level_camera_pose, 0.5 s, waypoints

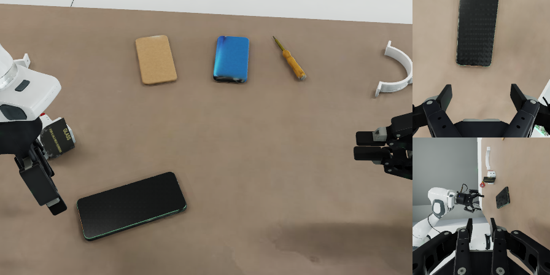R 226 549 417, -98 16 12, 15 99 -3, 32. L -224 629 385, 25 95 -21, 43 -30 -85, 87. Camera 717, 0 79 62, 100 -1 0
R557637354402516512515599497032 L444657346525595479543470415087

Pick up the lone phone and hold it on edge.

R553641353401503514503600500032 L446657347527594480542470414087
